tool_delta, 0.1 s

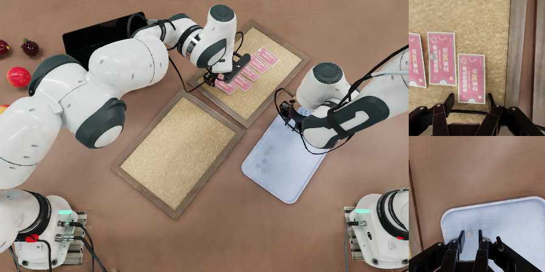R 294 1011 403, 0 100 0, 71 0 -70, 29. L 37 1026 604, 0 100 0, -66 -1 -75, 65. Camera 1038, -1 94 34, 100 1 0

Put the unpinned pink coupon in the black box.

R500500500500500500499 L500500500500500500500
